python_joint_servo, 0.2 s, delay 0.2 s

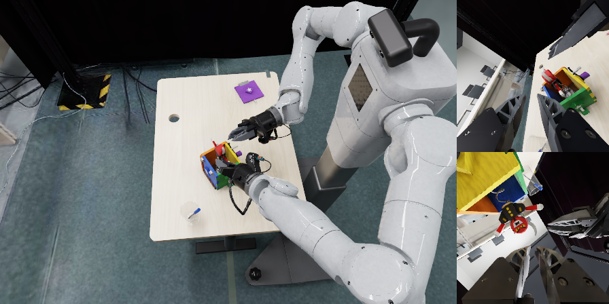R joints -75 -32 12 -119 -120 45 26, 372 -70 243, 90 44 0, -37 76 54, 14. L joints 0 -31 39 -118 -24 3 14, 418 24 242, 54 -72 -43, -71 -12 -69, 20. Camera 428 470 1071, -4 -50 -86, -100 9 0
right.servo_j([-1.305, -0.560, 0.204, -2.074, -2.100, 0.780, 0.451])
right.gripper.move(0.014)
left.servo_j([0.005, -0.548, 0.675, -2.060, -0.425, 0.048, 0.243])
left.gripper.move(0.020)

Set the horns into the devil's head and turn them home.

right.servo_j([-1.307, -0.558, 0.205, -2.075, -2.100, 0.780, 0.450])
right.gripper.move(0.012)
left.servo_j([-0.001, -0.547, 0.608, -2.086, -0.743, 0.061, 0.135])
